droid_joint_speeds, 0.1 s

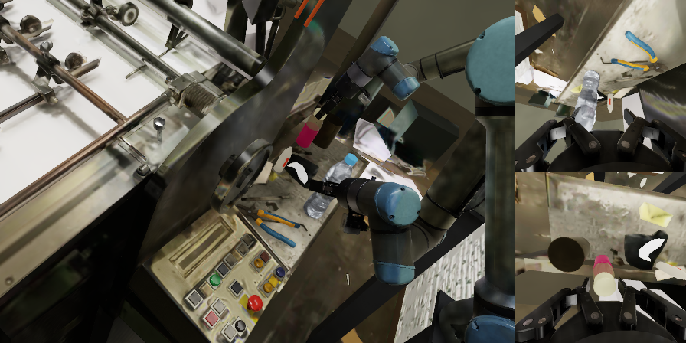R joints 84 -59 113 -156 -88 -12, 610 -228 143, 21 3 -98, -12 99 1, 62. L joints 70 -48 148 -234 -119 20, 424 160 165, 41 -66 -63, 80 59 -9, 88. Camera 411 999 714, 19 -78 -60, -78 -49 39

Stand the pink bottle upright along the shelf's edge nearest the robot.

[0.00, -0.01, 0.00, 0.01, 0.00, 0.00, 0.43, -0.38, -0.51, 0.13, 0.62, 1.05, -1.12, 0.06]
